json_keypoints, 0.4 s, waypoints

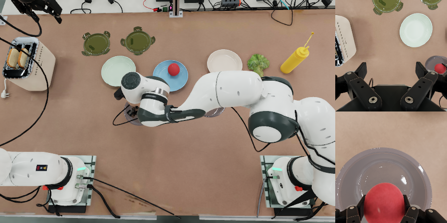R 304 184 69, 4 6 -100, 74 -67 -1, 63. L 543 493 429, -4 -2 -100, -10 -99 2, 88. Camera -31 20 1041, 32 3 -95, 0 -100 -3
{"right": {"points": [298.6, 177.2, 189.0, 272.9, 211.9, 69.6, 334.6, 156.6, 69.0]}, "left": {"points": [547.6, 494.7, 549.1, 537.2, 438.9, 430.3, 548.3, 546.7, 428.2]}}

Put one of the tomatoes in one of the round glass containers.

{"right": {"points": [300.9, 188.1, 147.5, 277.9, 224.5, 28.0, 340.4, 169.6, 28.2]}}
